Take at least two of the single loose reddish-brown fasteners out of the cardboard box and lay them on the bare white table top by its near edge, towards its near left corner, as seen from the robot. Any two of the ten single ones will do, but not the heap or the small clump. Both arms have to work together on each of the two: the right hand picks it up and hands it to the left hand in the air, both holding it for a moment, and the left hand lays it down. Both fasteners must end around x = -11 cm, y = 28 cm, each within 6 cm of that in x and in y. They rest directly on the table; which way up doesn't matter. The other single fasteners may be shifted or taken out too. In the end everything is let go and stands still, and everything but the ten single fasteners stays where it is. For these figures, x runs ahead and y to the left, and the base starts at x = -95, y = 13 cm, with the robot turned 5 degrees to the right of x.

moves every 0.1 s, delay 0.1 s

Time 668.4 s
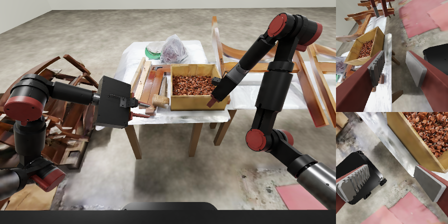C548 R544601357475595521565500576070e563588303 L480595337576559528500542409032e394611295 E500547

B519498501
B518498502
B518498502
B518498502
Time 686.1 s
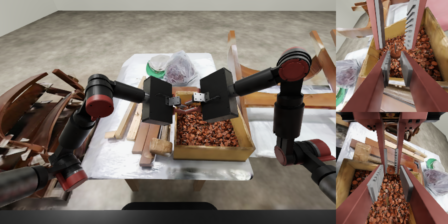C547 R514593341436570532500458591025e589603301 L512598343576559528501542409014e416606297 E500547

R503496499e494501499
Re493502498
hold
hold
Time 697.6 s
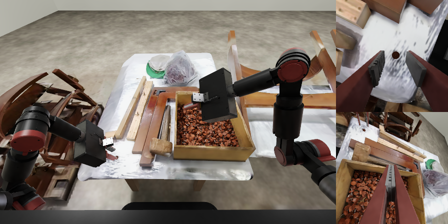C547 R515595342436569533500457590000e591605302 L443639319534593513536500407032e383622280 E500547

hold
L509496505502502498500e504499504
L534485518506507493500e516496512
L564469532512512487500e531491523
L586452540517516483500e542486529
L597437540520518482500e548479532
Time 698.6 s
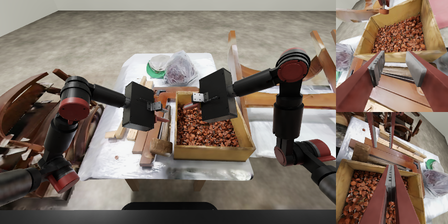C547 R515595342436569533500457590000e591605302 L501602341572564527504536407032e410611297 E500547

L516484502504503498500e509493504
L503496500
hold
hold
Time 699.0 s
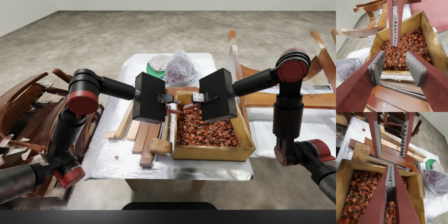C547 R515595342436569533500457590000e591605302 L509595342576559528501542409032e415607300 E500547

hold
L502501501
L504503502
L505503502
L504502501
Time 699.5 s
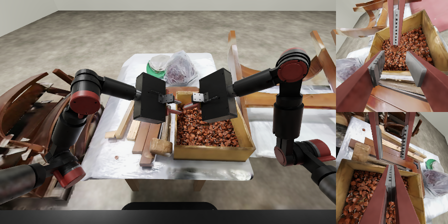C547 R515595342436569533500457590000e591605302 L509596343576559528501542409032e415607300 E500547

L504502501
L503502501
L502501501
L502501501
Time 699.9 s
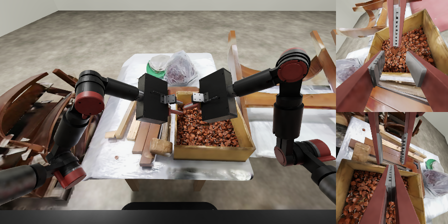C547 R515595342436569533500457590000e591605302 L510597343576559528501542409032e416607299 E500547

L503501501
L503502501
L503502501
L503501501
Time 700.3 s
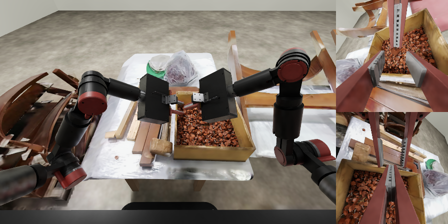C547 R515595342436569533500457590000e591605302 L512598344576559528501542409032e417607299 E500547

L503501501
L502501501
L502501501
L503502500
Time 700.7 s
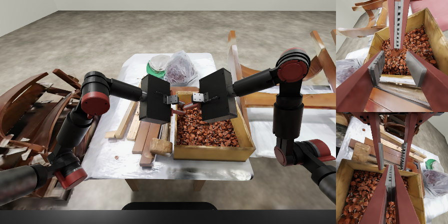C547 R515595342436569533500457590000e591605302 L513598344576559528501542409032e417607299 E500547

L503502500
hold
hold
hold
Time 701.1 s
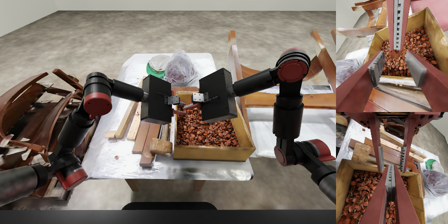C547 R515595342436569533500457590000e591605302 L513599344576559528501542409032e418608299 E500547

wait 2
L501500500500499500492
L502500500500500500492
L501500500500500500472
L500499500500500500475
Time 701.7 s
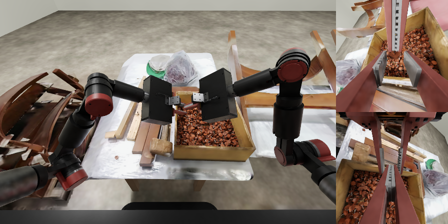C547 R515595342436569533500457590000e591605302 L514599344576559528500542409021e418608299 E500547

L500499500500500500484
L500500500500500500487
L500500500500500500487
L500499500500500500487
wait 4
R500500500500500500520
R500500500500500500520
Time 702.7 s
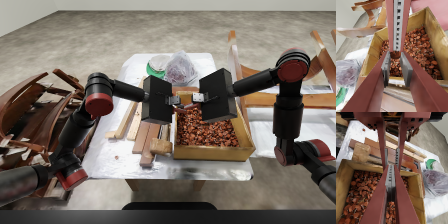C547 R515595342436569533500457590003e591605302 L514599344576559528501542409014e418608299 E500547

R500500500500500501513
hold
hold
hold
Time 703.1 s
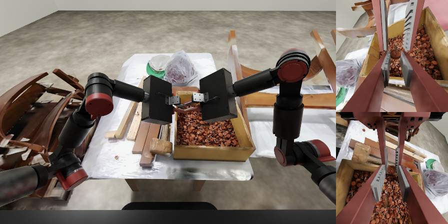C547 R515595342436569533500457590020e591605302 L514599344576559528501542409014e418608299 E500547

hold
R504495498500500500510
R508491496500500500510
R507492496500500500505
R507492496e492498501
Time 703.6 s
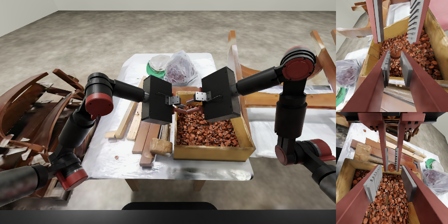C547 R516594342436569533500457590030e591605302 L514599344576559528501542409014e418608299 E500547

R509491496e490498501
R506492496
R503496499
hold
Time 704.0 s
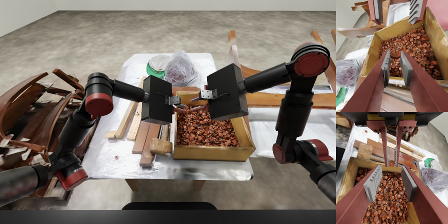C547 R520591340436569533500458591030e589604303 L514599344576559528501542409014e418608299 E500547

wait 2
L494505498498498501490e497503498
L477519493493495504490e489509495
L454537486486492508490e478515491
L434549478481488511490e469519486
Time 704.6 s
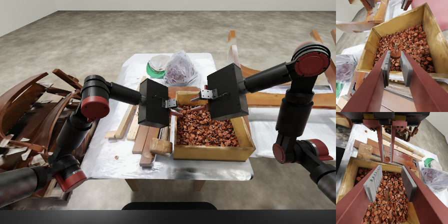C547 R520590340436569533500458591030e589604303 L508604342572564526504535406014e415610297 E500547

L421554471480485514490e465521482
L414553465480484516490e463519480
L414547462482484517490e464516480
L422537464485485516490e468512481
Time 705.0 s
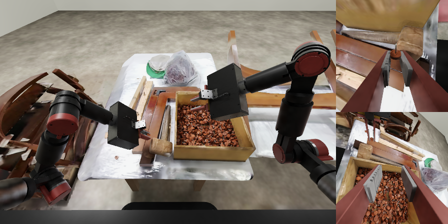C547 R520590340436569533500458591030e589604303 L474626328551584519521509403014e401618290 E500547

L438526470489488513490e475508485
L462515481494493508490e484505490
L486505493498497503490e494502496
L497501499
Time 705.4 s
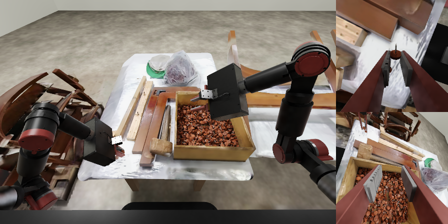C547 R520590340436569533500457591030e589604303 L453635318535593513535500406014e392621284 E500547

hold
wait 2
L500503500
L500507500
L500508500
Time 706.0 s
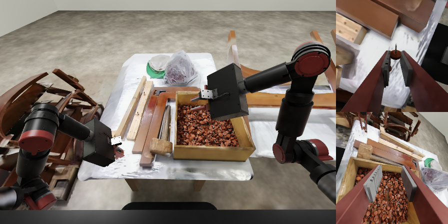C547 R520590340436569533500458591030e589604303 L452636318535593513536500407014e391622284 E500547

L500507499
L500506500
L500505500
L500504500
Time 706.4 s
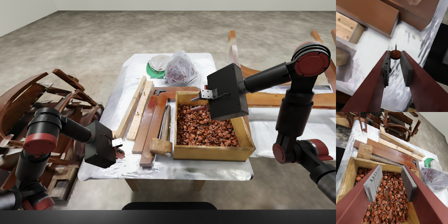C547 R520590340436569533500458591030e589604303 L452639318535593513536500407014e390623282 E500547

L500504500
L500504500
L500504500
L500504500
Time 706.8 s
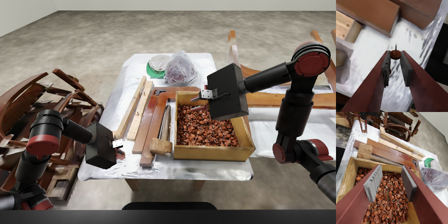C547 R520590340436569533500458591030e589604303 L452641318535593513536500407014e390624280 E500547

L500503500
L500503500
L500503500
L500503500
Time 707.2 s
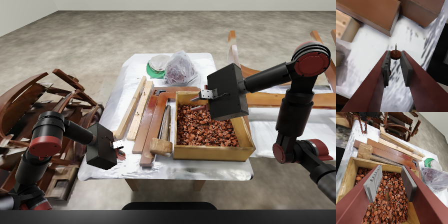C547 R520590340436569533500458591030e589604303 L452642318535593513536500407014e389625279 E500547

L500503500
L500503500
L499503500
L499503500
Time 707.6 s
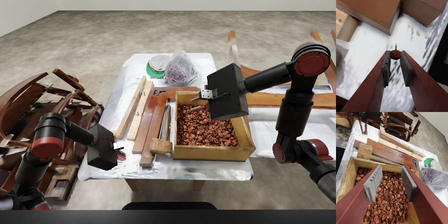C547 R520590340436569533500458591030e589604303 L452643318535593513536500407014e389625278 E500547

L500503500
hold
hold
hold
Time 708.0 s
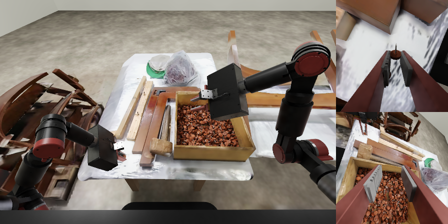C547 R520590340436569533500458591030e589604303 L452644318535593513536500407014e388625278 E500547

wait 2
L500500500500500500514
L500500499500500500511
L500500499500500500506
hold
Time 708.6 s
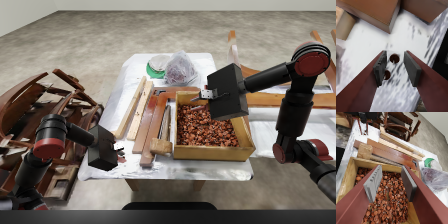C547 R520590340436569533500458591030e589604303 L452645318535593513536500407025e388625277 E500547

hold
hold
L500499500500500500508
L500500500500500500508
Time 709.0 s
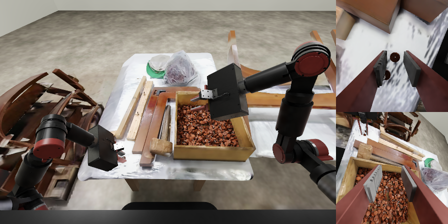C547 R520590340436569533500458591030e589604303 L452645318535593513536500407027e388626277 E500547

hold
hold
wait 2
L500493500
L500487500
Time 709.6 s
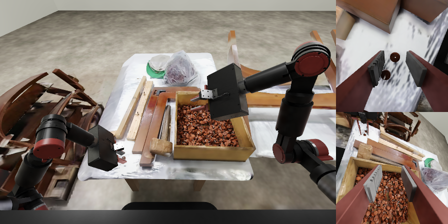C547 R520590340436569533500458591030e589604303 L452644318535593513536500407032e388625278 E500547

L500485501
L500487500
L501487500
L501486500
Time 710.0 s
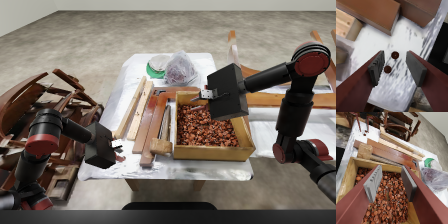C547 R520590340436569533500458591030e589604303 L451640318534593513536500407032e389623281 E500547

L500485501
L500487501
L500493500
L500498500
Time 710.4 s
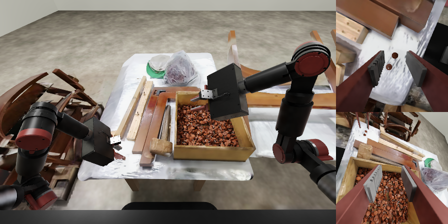C547 R520590340436569533500458591030e589604303 L451634318534593513536500407032e392621285 E500547

hold
hold
hold
hold
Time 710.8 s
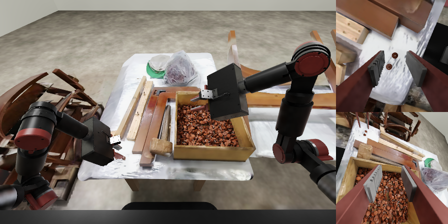C547 R520590340436569533500458591030e589604303 L451634318534593513536500407032e392621285 E500547

hold
hold
hold
hold
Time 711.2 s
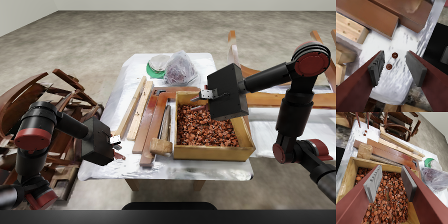C547 R520590340436569533500458591030e589604303 L451634318534593513536500407032e392621285 E500547

hold
hold
hold
hold
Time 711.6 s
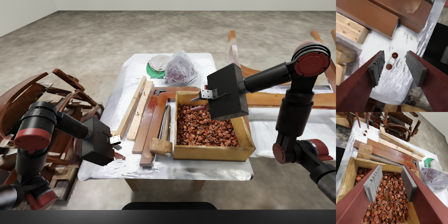C547 R520590340436569533500458591030e589604303 L451634318534593513536500407032e392621285 E500547

done
